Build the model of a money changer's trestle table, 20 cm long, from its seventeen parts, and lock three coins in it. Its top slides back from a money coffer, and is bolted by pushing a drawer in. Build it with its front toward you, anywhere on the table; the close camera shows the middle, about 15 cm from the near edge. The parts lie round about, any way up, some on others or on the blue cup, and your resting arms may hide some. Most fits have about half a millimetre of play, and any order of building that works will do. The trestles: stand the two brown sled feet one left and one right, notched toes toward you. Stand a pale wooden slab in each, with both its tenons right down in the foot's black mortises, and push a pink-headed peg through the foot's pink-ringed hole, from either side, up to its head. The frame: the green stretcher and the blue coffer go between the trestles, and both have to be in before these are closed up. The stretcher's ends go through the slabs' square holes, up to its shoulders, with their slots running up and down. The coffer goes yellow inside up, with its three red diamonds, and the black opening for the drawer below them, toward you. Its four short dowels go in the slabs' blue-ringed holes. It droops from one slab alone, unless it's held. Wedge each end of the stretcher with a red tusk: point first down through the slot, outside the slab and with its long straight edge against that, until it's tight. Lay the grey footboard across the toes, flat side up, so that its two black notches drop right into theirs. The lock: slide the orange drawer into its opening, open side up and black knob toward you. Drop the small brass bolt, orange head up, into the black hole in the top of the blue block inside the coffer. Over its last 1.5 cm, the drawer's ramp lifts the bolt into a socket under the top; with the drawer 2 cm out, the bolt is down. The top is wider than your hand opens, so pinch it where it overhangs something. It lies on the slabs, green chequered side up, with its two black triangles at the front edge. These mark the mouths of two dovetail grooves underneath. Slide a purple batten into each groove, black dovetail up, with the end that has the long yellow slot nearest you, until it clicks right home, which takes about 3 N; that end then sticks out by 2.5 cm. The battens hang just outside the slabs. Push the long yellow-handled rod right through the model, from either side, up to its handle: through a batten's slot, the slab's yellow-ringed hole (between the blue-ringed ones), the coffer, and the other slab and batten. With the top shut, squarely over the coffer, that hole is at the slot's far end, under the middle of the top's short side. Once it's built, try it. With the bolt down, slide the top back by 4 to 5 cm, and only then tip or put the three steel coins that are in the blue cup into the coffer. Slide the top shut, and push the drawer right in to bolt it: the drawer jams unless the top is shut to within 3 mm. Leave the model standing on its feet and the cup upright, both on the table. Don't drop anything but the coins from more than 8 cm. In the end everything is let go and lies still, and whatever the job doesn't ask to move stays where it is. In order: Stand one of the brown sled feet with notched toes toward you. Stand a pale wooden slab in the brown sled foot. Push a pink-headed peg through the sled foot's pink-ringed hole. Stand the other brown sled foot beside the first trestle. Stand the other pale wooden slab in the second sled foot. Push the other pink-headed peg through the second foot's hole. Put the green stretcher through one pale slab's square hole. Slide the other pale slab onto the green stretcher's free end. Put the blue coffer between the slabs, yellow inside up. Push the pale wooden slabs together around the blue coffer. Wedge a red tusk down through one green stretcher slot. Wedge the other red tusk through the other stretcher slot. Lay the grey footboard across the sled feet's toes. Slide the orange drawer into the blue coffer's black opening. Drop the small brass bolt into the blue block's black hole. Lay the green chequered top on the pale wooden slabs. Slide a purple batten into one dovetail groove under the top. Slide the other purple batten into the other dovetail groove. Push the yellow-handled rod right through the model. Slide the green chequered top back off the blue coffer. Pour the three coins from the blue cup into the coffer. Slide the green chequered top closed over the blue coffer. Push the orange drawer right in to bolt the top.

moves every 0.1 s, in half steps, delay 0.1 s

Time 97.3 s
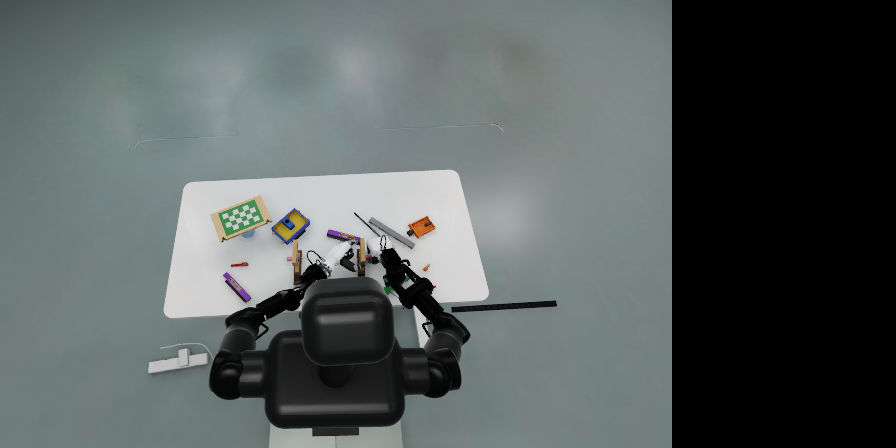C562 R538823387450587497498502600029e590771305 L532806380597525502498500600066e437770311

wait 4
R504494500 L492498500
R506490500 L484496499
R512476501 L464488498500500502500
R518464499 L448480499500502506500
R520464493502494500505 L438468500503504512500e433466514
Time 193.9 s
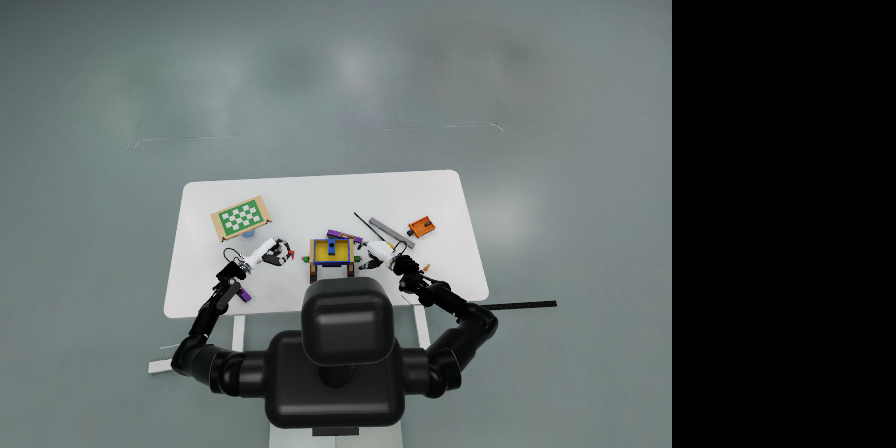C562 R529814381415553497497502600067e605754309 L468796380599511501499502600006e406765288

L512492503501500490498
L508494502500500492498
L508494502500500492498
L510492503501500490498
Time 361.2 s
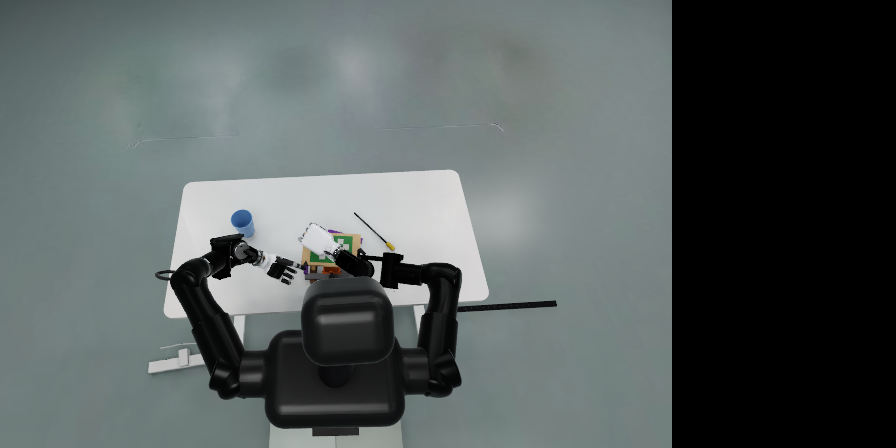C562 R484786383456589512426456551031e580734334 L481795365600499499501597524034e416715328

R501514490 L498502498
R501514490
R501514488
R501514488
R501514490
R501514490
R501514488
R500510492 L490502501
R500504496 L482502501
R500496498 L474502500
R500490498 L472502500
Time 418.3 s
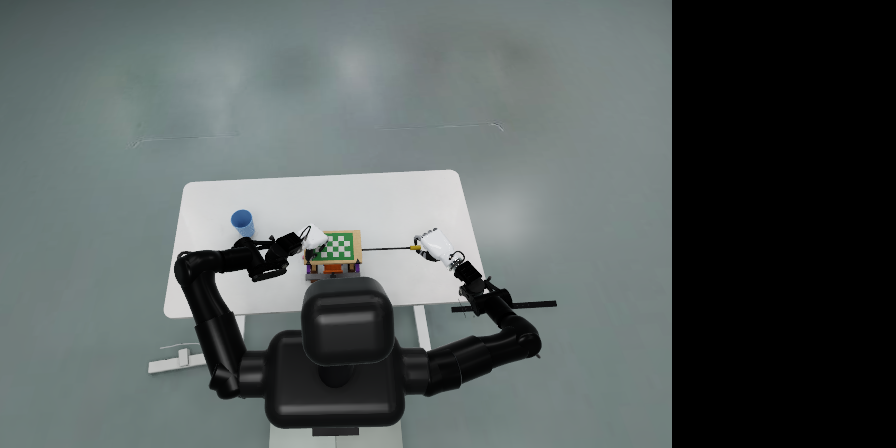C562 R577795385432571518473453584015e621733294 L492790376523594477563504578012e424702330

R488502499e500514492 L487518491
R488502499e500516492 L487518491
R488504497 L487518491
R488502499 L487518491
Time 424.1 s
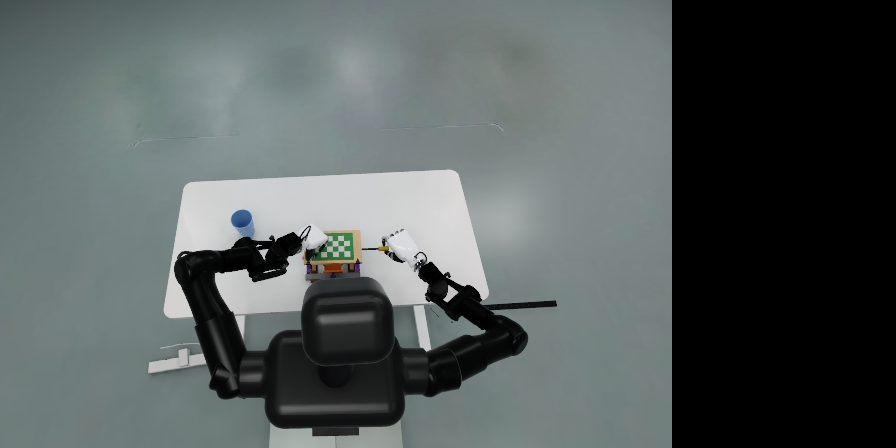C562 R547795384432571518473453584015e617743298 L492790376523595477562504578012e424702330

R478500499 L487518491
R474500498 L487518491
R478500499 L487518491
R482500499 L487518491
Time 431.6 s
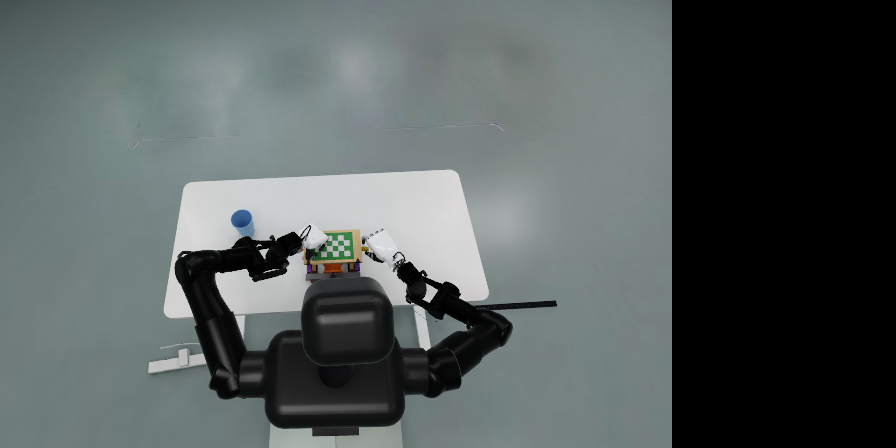C562 R534794384431570517473453584026e612748304 L492790376523595476562505578012e424702330

R545504513 L496500498
R531504510 L496492498
R516508503 L498484498
R510508503 L500480500
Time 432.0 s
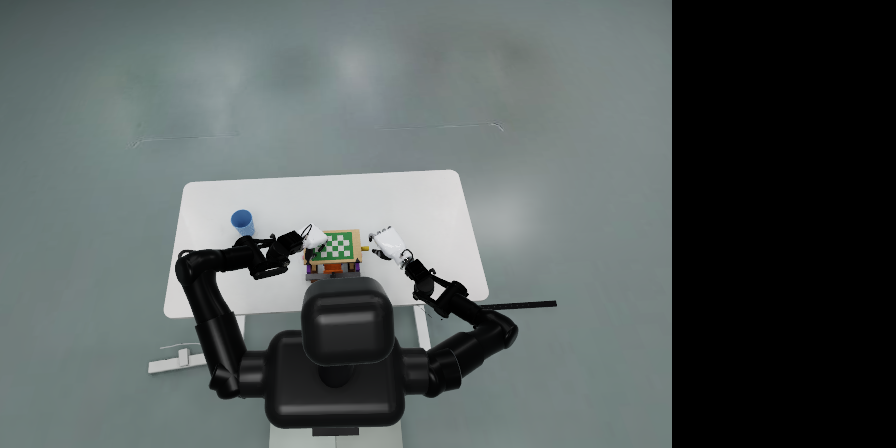C562 R538793385431571518473453584027e614747302 L491789375521595475562507578012e424701330

R510508503 L500482500
R508508502 L500490500
R508506500 L500490500
R508506500 L498490500
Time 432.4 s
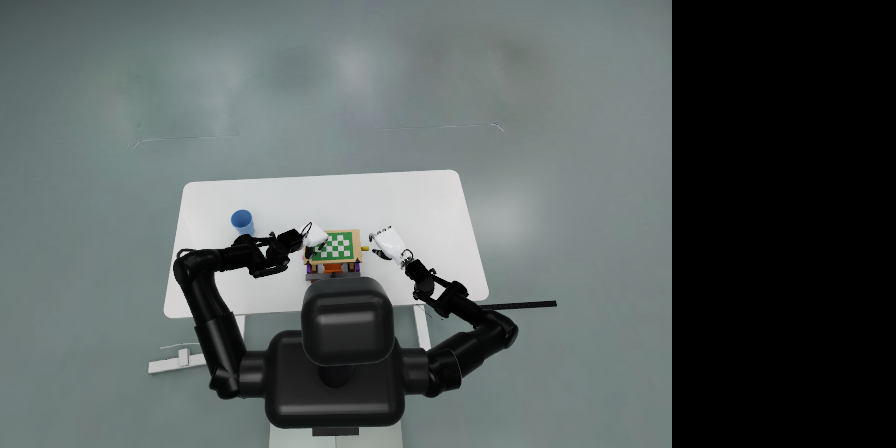C562 R538793385431571518473453584027e614746302 L491786375521595475562507578012e424699329

R508506500 L498486500
R508506502 L498486498
R508508502 L500490500
R506506502 L500496500
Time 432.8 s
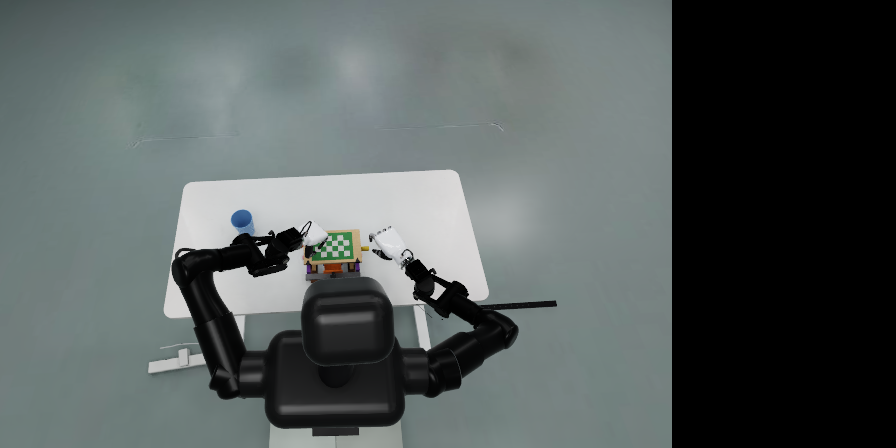C562 R539794385432571518473453584027e614746302 L491784375521595475562507578012e424698328

R506506500
R504506500
R504504500
R504504500
R504504500
R504504500
R504504500
R504504500
R504502500
R502502502
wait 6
R500502494
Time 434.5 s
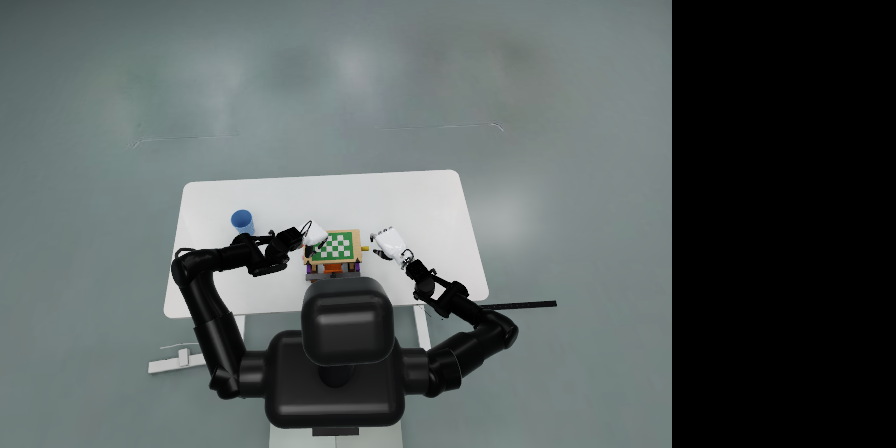C562 R539794386432571518473454584027e614747302 L491784376521595475562507578012e424698328

R501506488
R501510480
R503514476
R503510484
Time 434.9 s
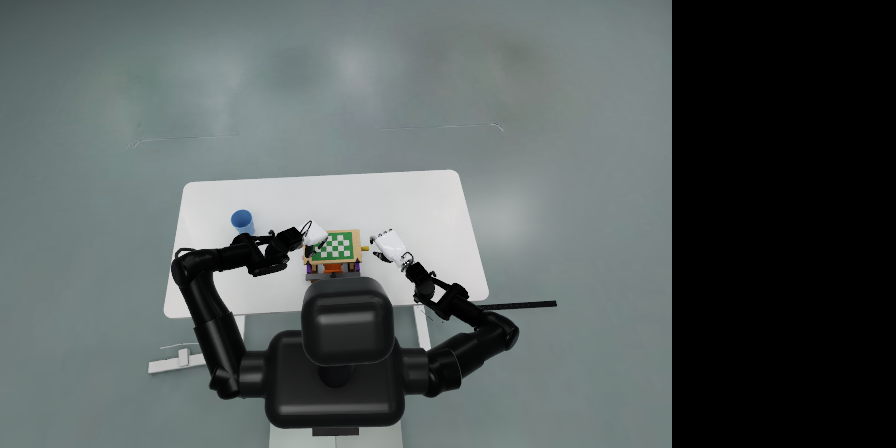C562 R539796383432571518473453584027e615747301 L491784376521595475562507578012e424698328

R503508486
R501506486
R501508486
R498506492
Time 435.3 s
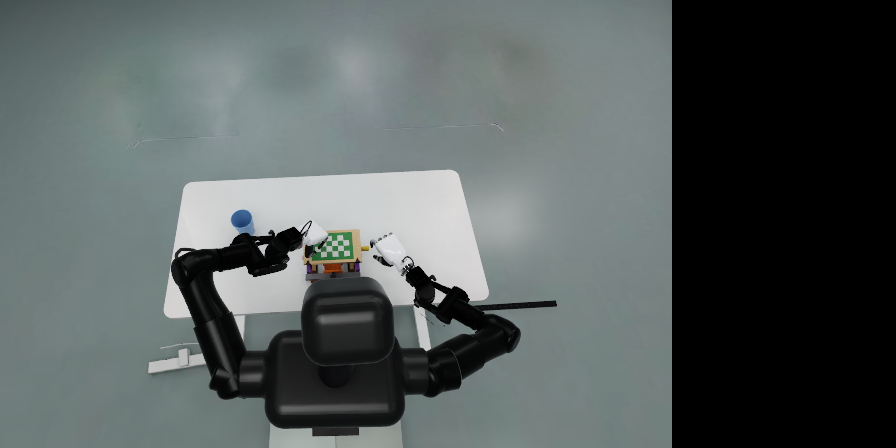C562 R539797380432571518473453584027e615747300 L491784376521595475562507578012e424698328

R496504494
R494502496
R492502496
R492502498
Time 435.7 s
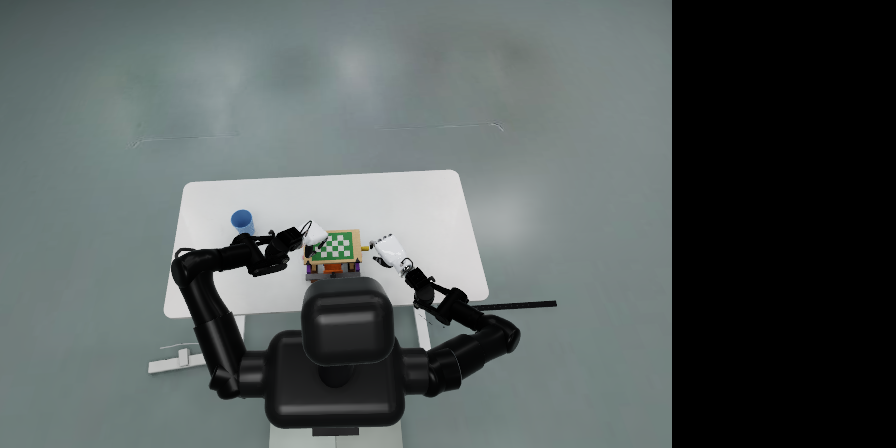C562 R539797380432571518473453584027e615747300 L491784376521595475562507578012e424698328

R490502497
R492500498
R492500498
R496500498
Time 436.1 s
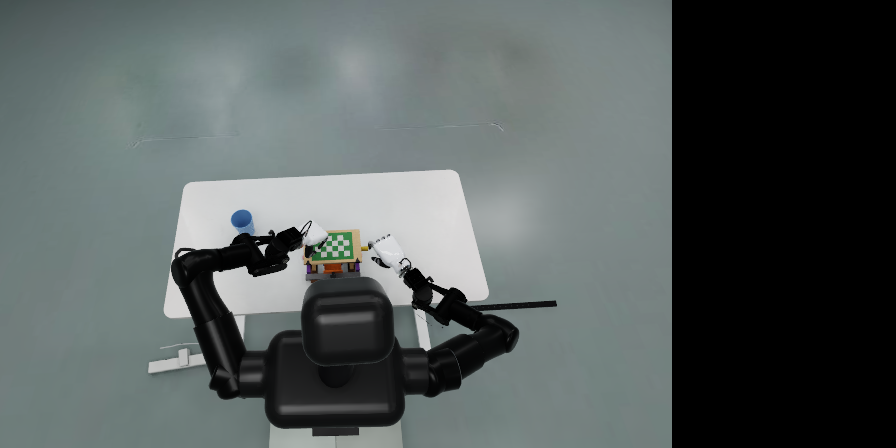C562 R538797380432571518473453584027e615748300 L491784375521595475562507578012e423698328

hold
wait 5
R508496500 L472500496504500500500
R518492501502498502500 L444502493508498500500
R510474503506496502500 L426502493508494500500
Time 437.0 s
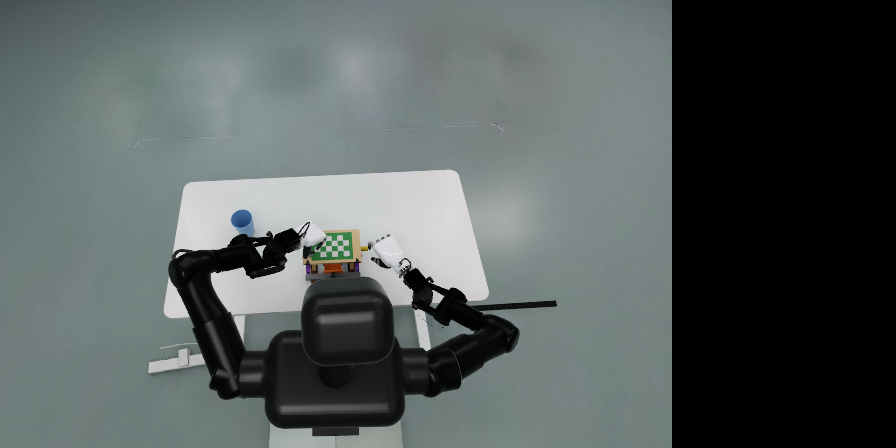C562 R538796379431570517473453584027e615747300 L486784374520595478562505578012e420697326

R500462504506496502500 L426500495508494500500
R488452503508494502500 L424500495508494502500
R494470504506496500500 L454500497
R480470499504492502500 L454498497504496500500
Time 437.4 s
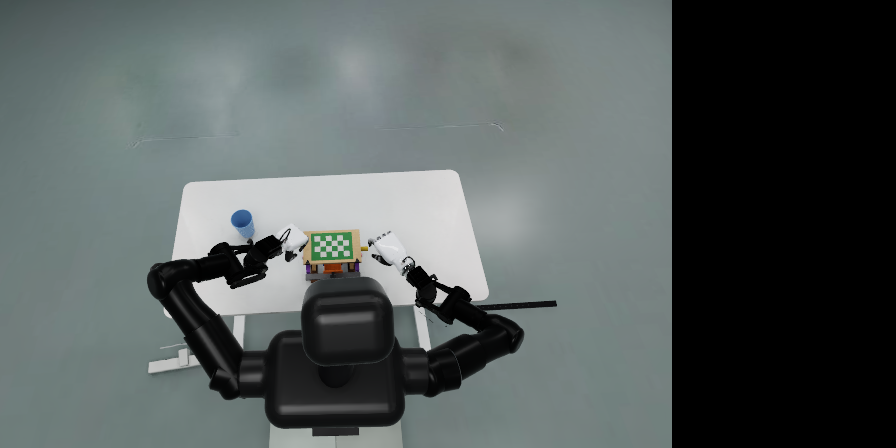C562 R537789379430569518471449581027e616744300 L473785373519597483560503580012e411696320

R464460496504488504500 L440500494506498500500
R454448495506486504500 L424502493506496502500
R470466496504492504500 L452498497e464508468
R466474492502490504500 L452498497502496500500e466510468
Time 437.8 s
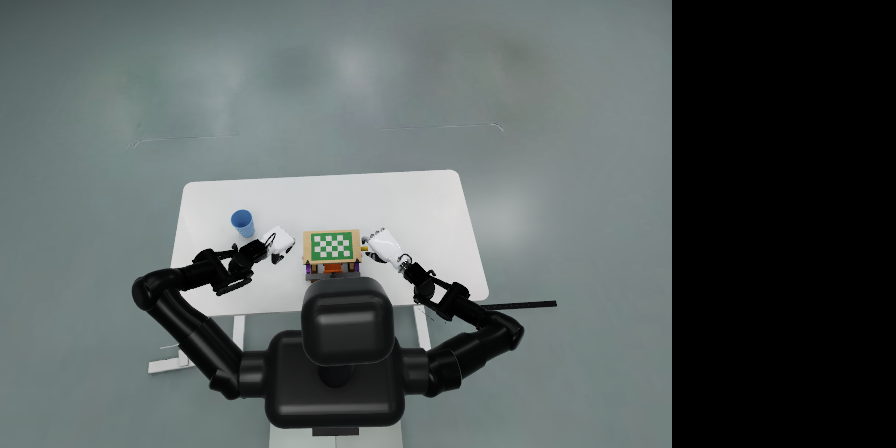C562 R530782378427567514466446577027e616743302 L462784372518597487559500581012e404697313

R453474487498486504500 L434506490502496502500
R441466484500482504500 L421506489504494502500
R462476492502488502500 L452500495
R461488488498488502500 L450502497
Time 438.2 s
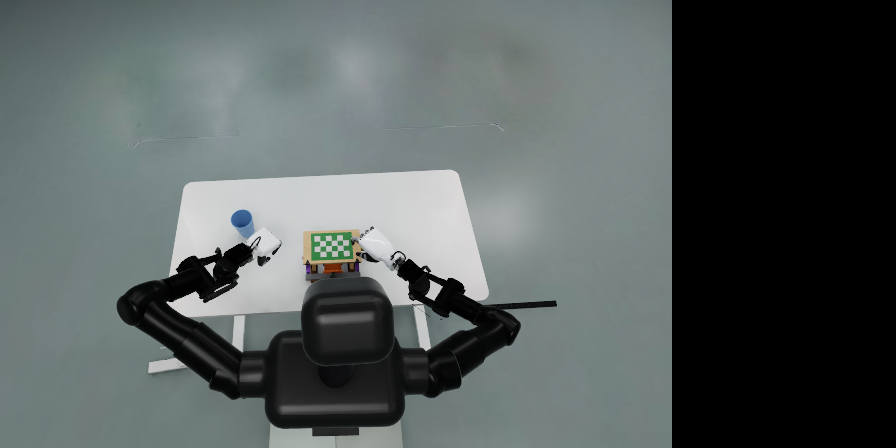C562 R521778375425565506459446574027e614744305 L451785371517598489558499582012e398698306

R447494481492484503500 L438502494502498502500
R437494476492480503500 L420502495502494504500
R463496488496488502500 L452500497
R469512488494492500500 L464498500
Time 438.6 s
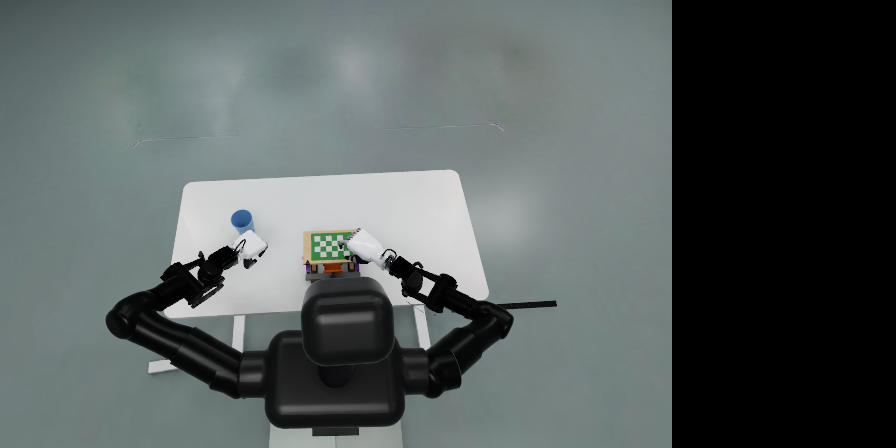C562 R511777371424564494452449571027e610745309 L439786369516598489556500583012e394698300

R465524486490490497500 L466500498
R461522484490490499500 L462500500
R469516490492492500500 L470500500
R480512493494494500500 L478502499
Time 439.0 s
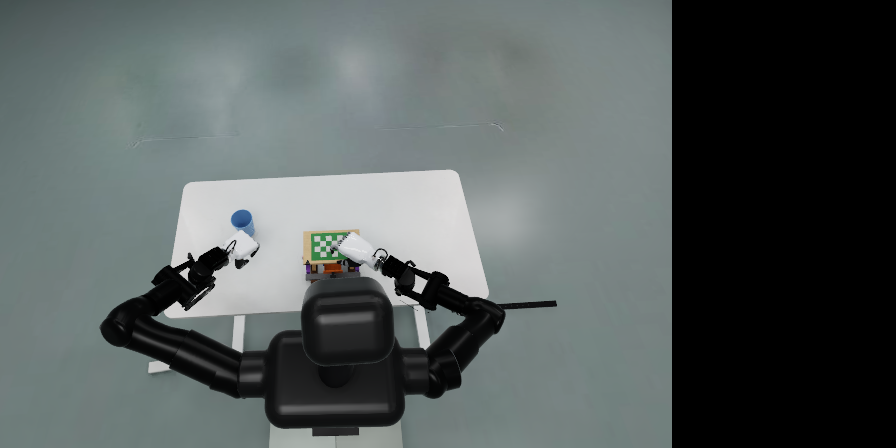C562 R505781368425565485447454571027e607747312 L434785369516598489557500582012e393698297

R488512497494498500500 L488502499
R492516498 L494502500
R492516500496500500500
R494514500
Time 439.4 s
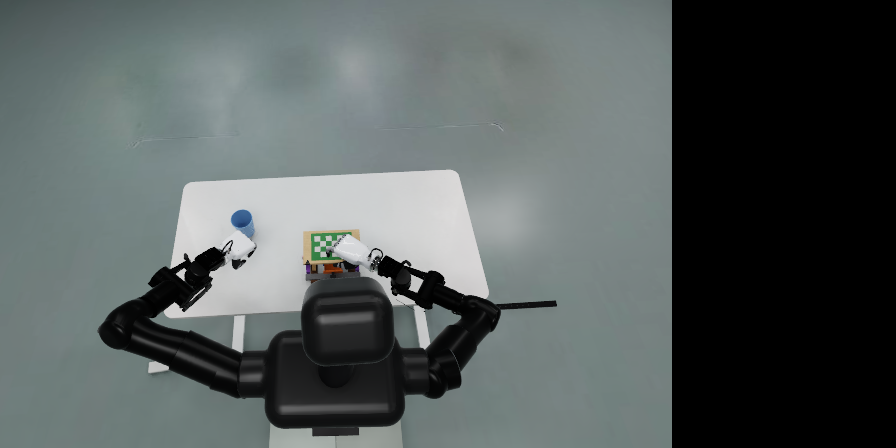C562 R503784367425564482445457572027e605748313 L432785369516598490557500582012e392698296

R496514500496498500500
R496514500
R496512500496500498500
R494510498
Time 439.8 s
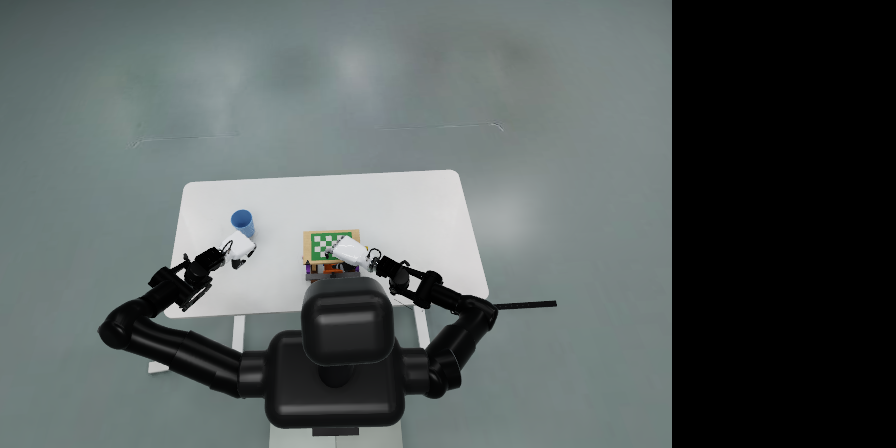C562 R502786366426564480444459572027e604749314 L432785369516598490557500582012e392698296

R498506502
hold
hold
hold
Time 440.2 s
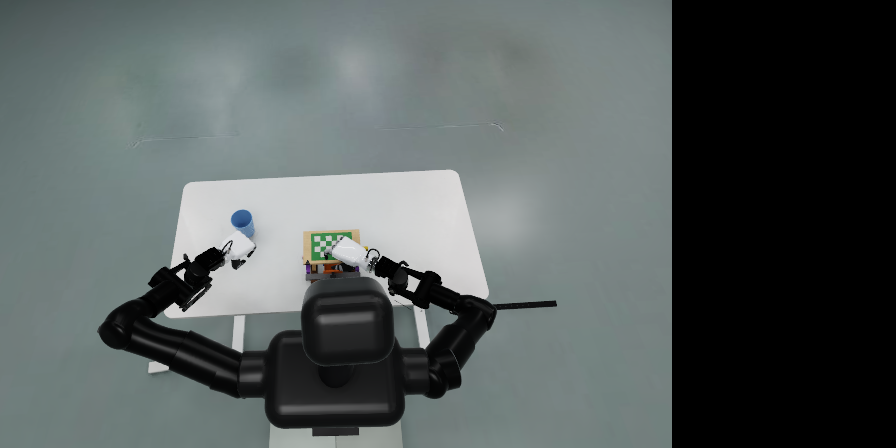C562 R501787367426565480444459572027e604750314 L432786369516598490557500582012e392699296

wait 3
R500500506
R499500514
R499498520
R499496522
R499498522
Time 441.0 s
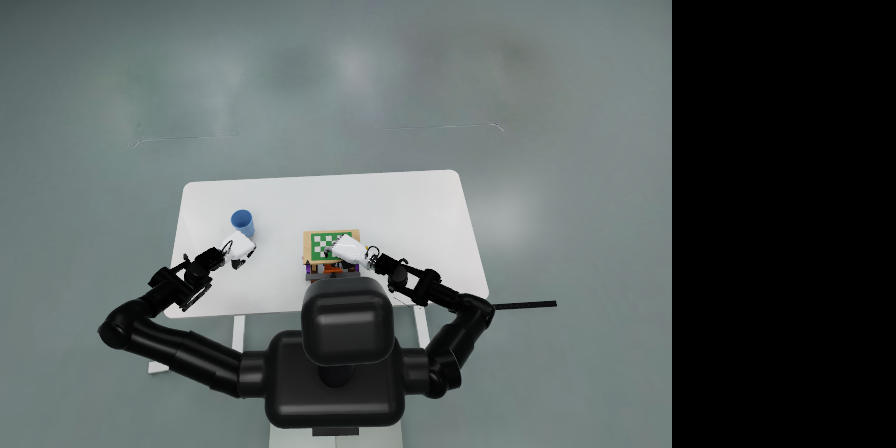C562 R501787370426564479444459572027e602750316 L432786369516598490557500582012e392699296

R499498522
R499498524
R499498524
R498498526
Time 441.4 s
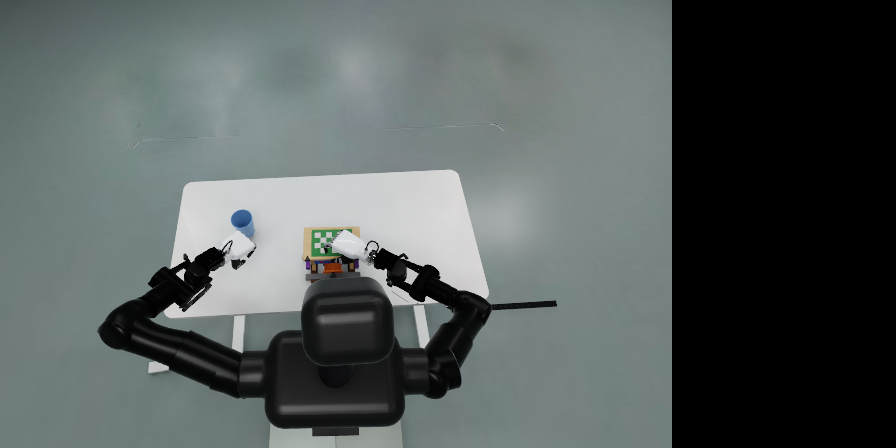C562 R501787374426564479444459572027e600750317 L432786369516598490557500582012e392699296

R499498524
R499498516
R499498512
R499498514
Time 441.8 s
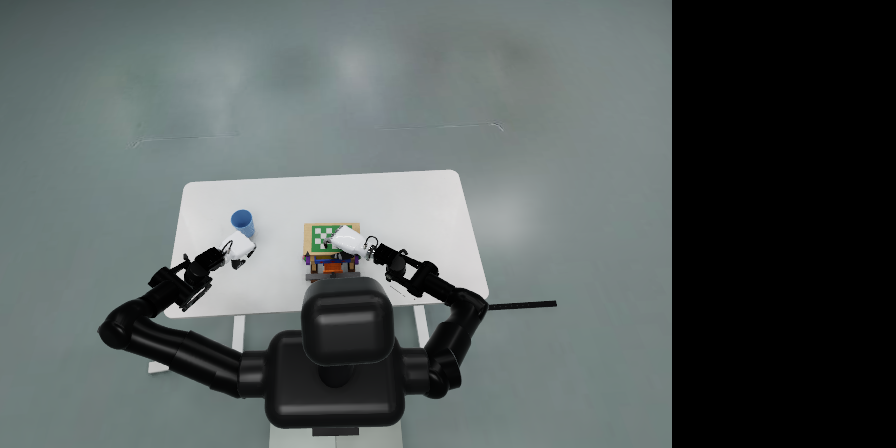C562 R501787377426564479444459572027e599750319 L432786369516598490557500582012e392699296

R499498518
R499498512
R499498510
R499498512
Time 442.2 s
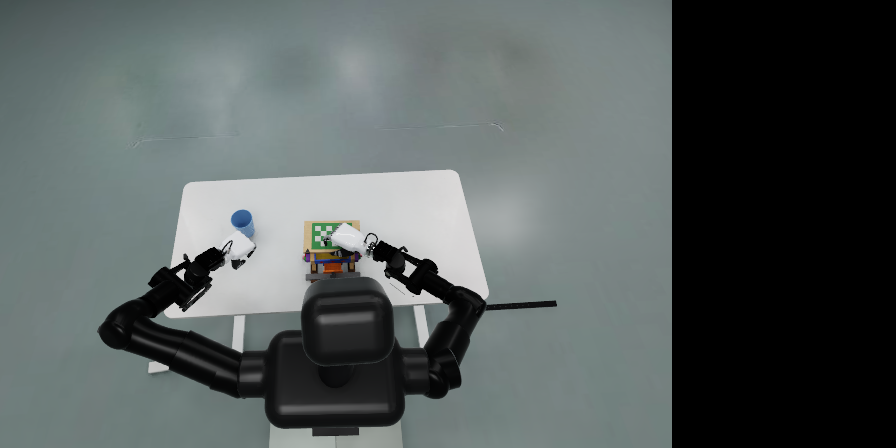C562 R501787380426564479444459572027e598750320 L432786369516598490557500582012e392699296

R501498510
R502498504
R500498502
hold
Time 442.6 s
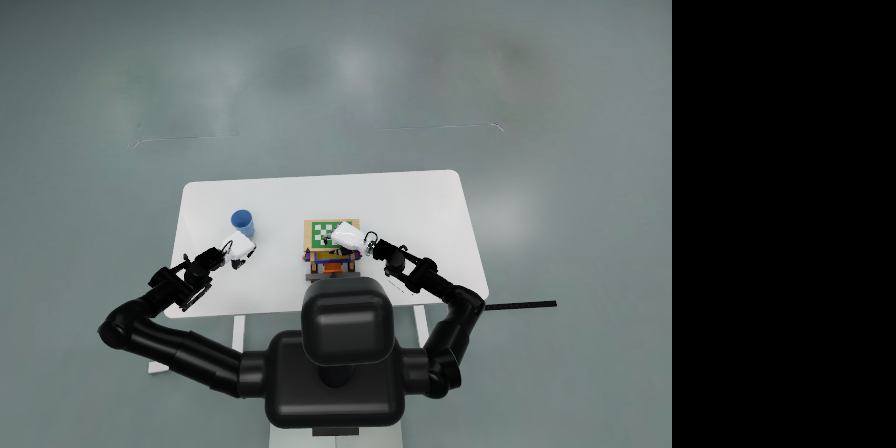C562 R501787381426564480444459572027e597750320 L432786369516598490557500582011e392699296

hold
hold
hold
hold
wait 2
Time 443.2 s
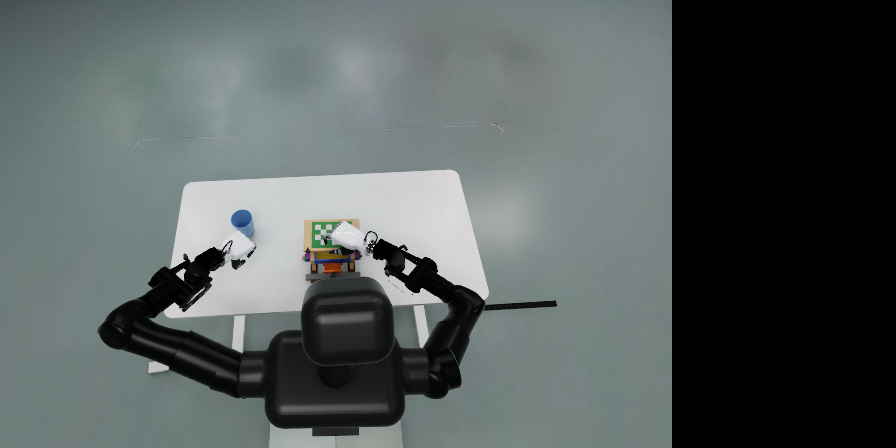C562 R501787381426564480444459572027e597749320 L432786369516598490557500582011e392699296

hold
hold
R501496490
R501492482
R503478480
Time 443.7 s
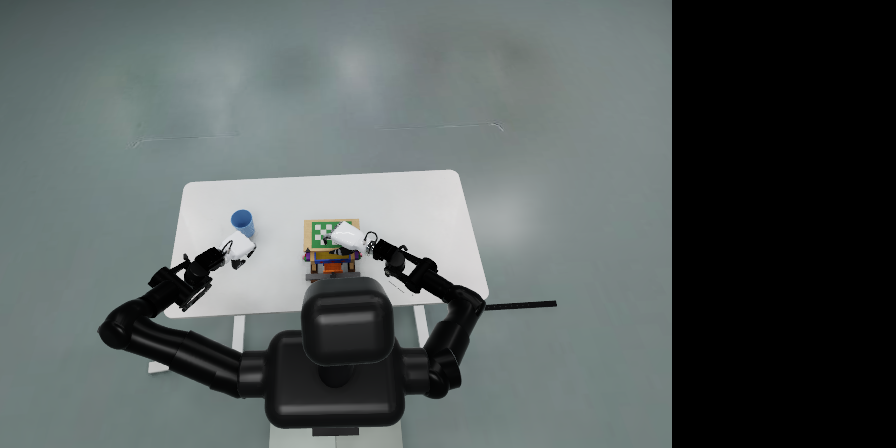C562 R500786379426564480444459572027e598749320 L432786369516598490557500582011e392699296

R505466484
R512452503500498494512
R521444519501496486512
R531456542501496476523
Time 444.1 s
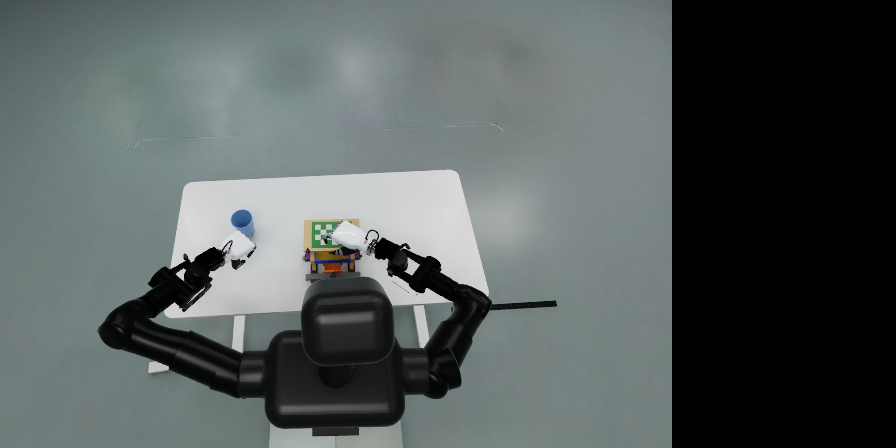C562 R502778379430568478441463572035e600744321 L432786369516598490557500582011e392699296

R541474557502494470519
R529486542503496480511
R526498540503496480519
R535514546500494472519
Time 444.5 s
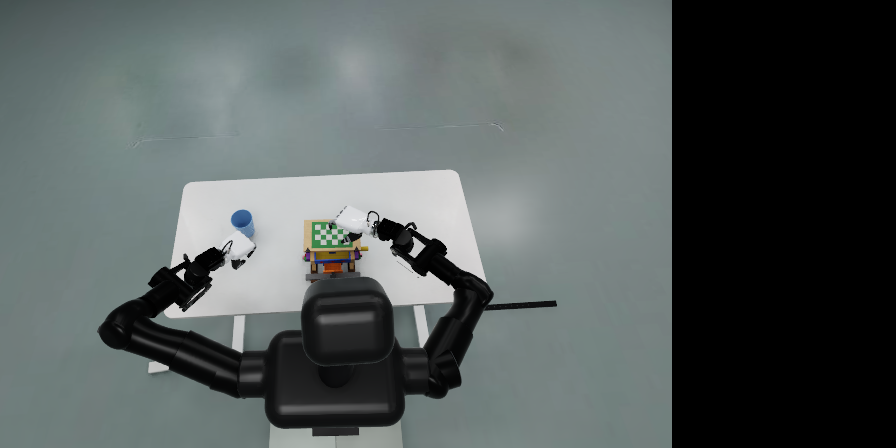C562 R509775388443579476433473569058e597735326 L432786369516598490557500582011e392699296

R527506542501496480511
R524512540501496480517
R531528546502494474516
R526520540501496478509
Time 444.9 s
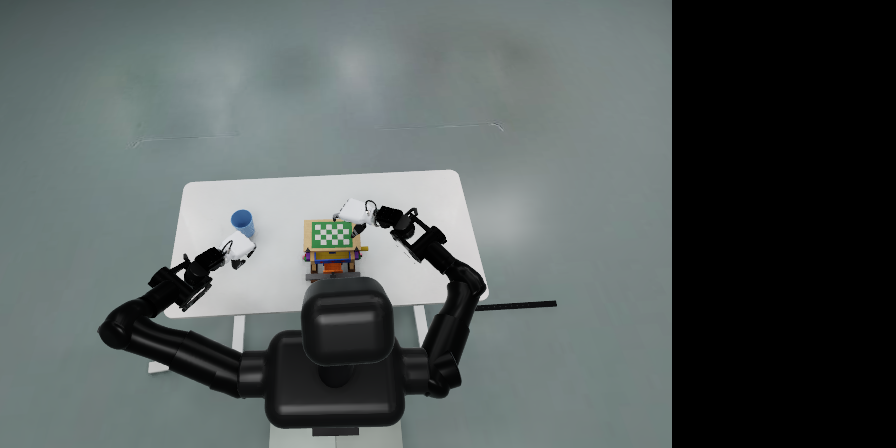C562 R516779398459588475427485567079e591731330 L432786369516598490557500582011e392699296

R520524533501496482506
R520532531501496484505
R520532527499498484500
R515526521499498488500
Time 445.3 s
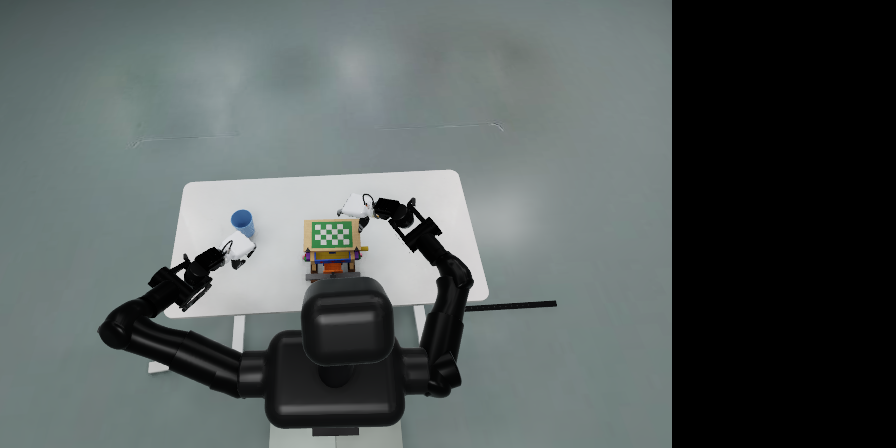C562 R521784404470592474425494565082e584729334 L432786369516598490557500582011e392699296

R507516514500498492500
R505516508500498494500
R506516506
R506518506500498496500
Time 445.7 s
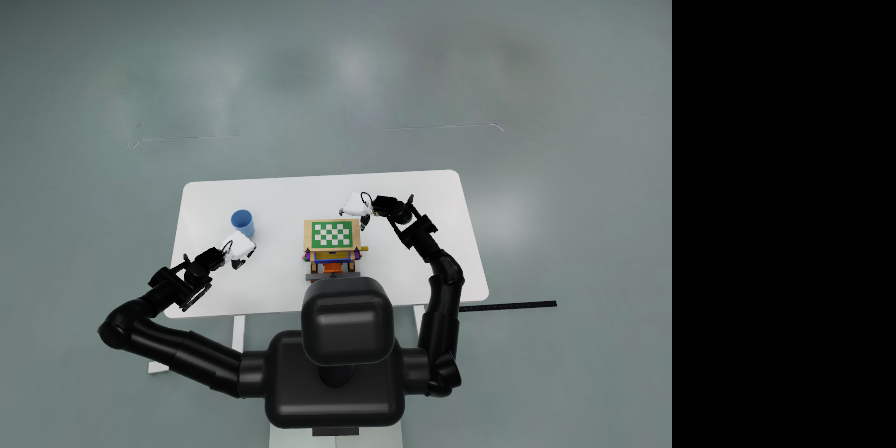C562 R522787407474593474424496564082e580729335 L432786369516598490557500582011e392699296

R506518504
R504518502500498496500e486494503
R506518502500500494500e486492505
R506514506500500494500
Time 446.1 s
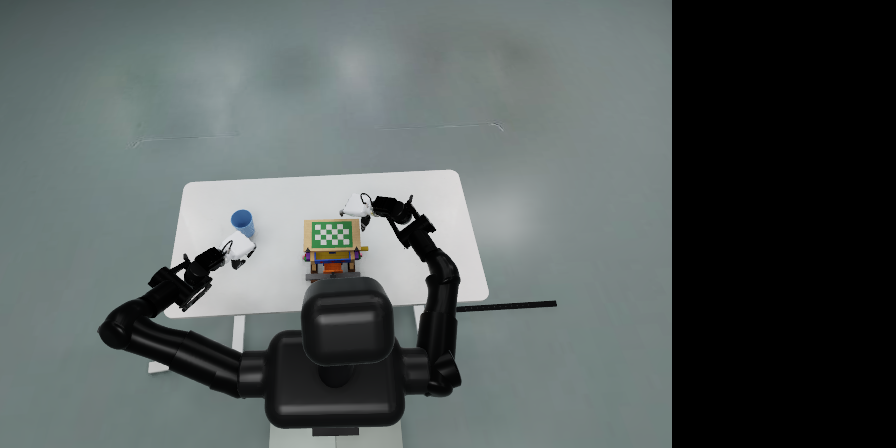C562 R523790407477594474423499564082e577729336 L432786369516598490557500582011e392699296

R502508504
hold
hold
hold
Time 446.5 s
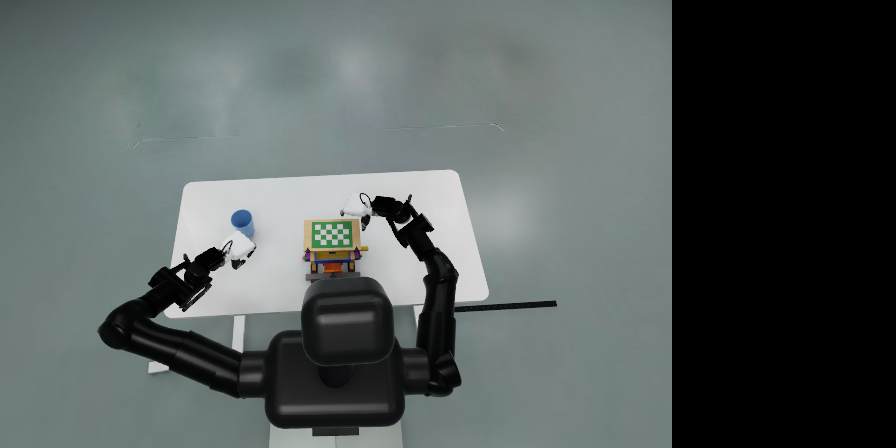C562 R523791408478594474423499564082e577729336 L432786369516598490557500582011e392699296

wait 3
R500500492
R501498486
R503498484
R503498488
R503498488
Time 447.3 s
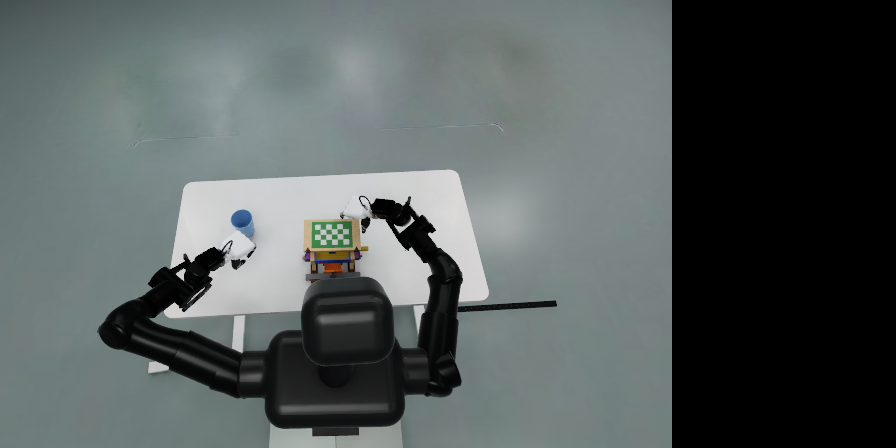C562 R523791405478594474423499564082e580728335 L432786369516598490557500582011e392699296

R503498488
R501498490
R500500496
hold
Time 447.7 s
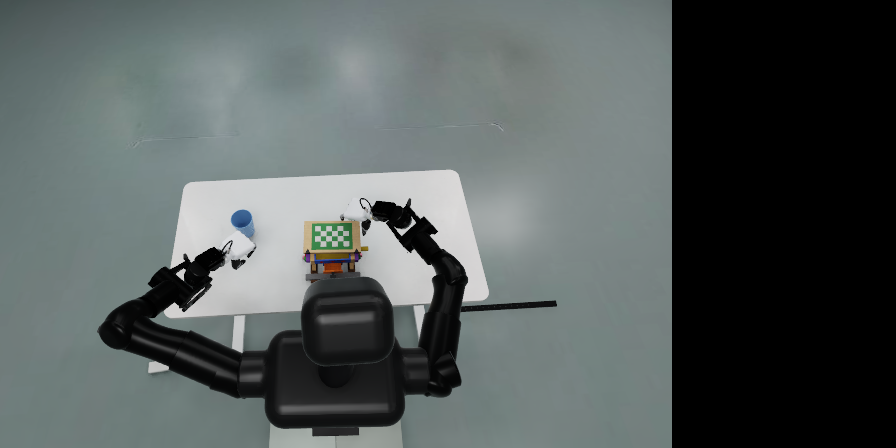C562 R523791403478594474423499564082e582728334 L432786369516598490557500582011e392699296

hold
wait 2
R501494510
R501488520
R497470518502496500500
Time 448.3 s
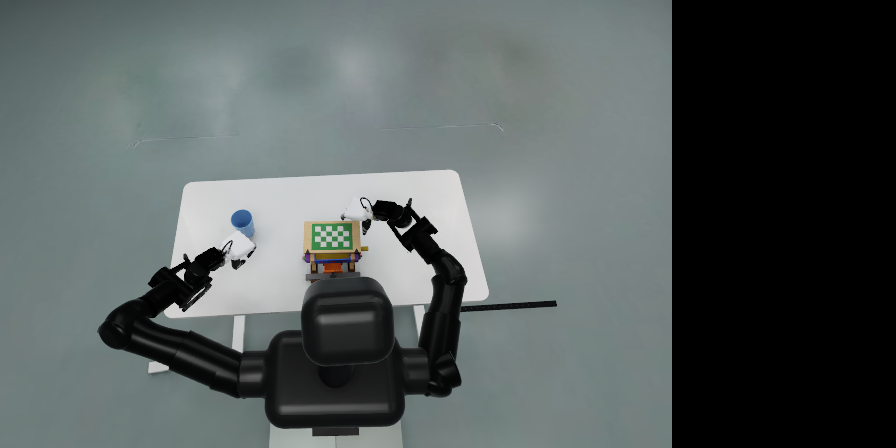C562 R524790405477594474423499564082e581727335 L432786369516598490557500582011e392699296

R493458512504494498500
R489460481510486501495
R481470453514476503495
R482478437514474505489
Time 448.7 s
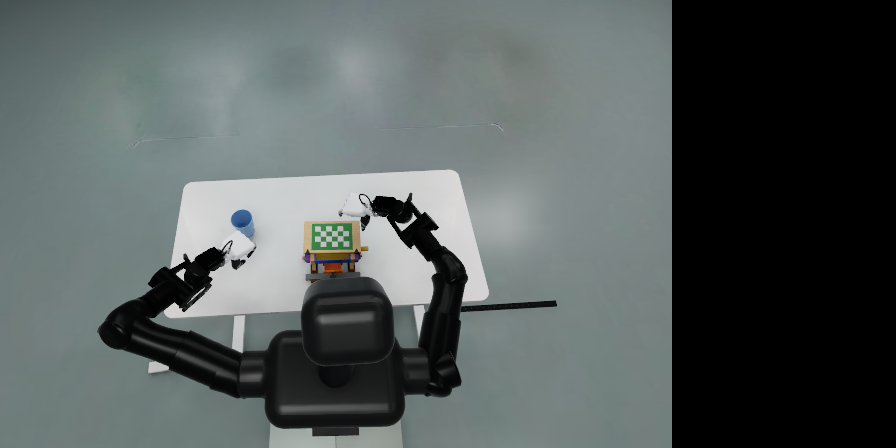C562 R521783402479595477417495555082e584724334 L432786369516598490557500582011e392699296

R482484435514476505489
R486488439512478505489e543480479
R482492441512480507489e537484480
R478492439513482509489
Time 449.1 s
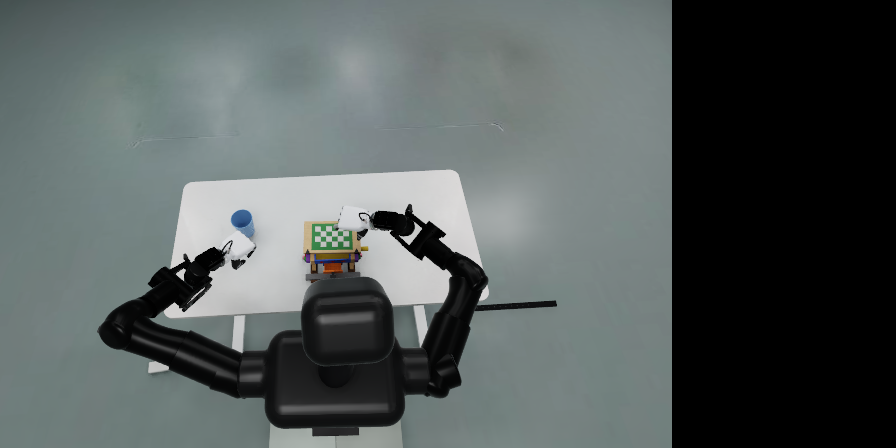C562 R516780389478596483409487540064e593722330 L432786369516598490557500582011e392699296

R474496432511482511489
R485498457506488506489
R478510469505494510489
R466520468507496516489
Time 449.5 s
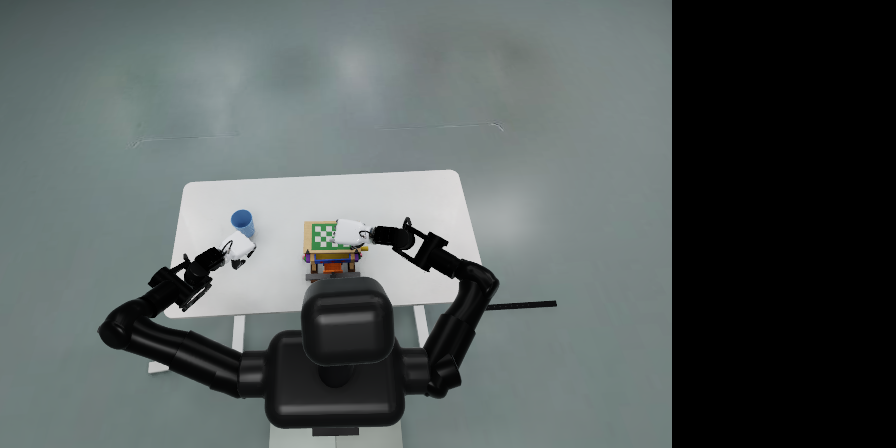C562 R511780380473595488408478531045e598723327 L432786369516598490557500582011e392699296

R466526462505494514489
R474520470503496510489
R483512481502498506489
R487514491500500506489
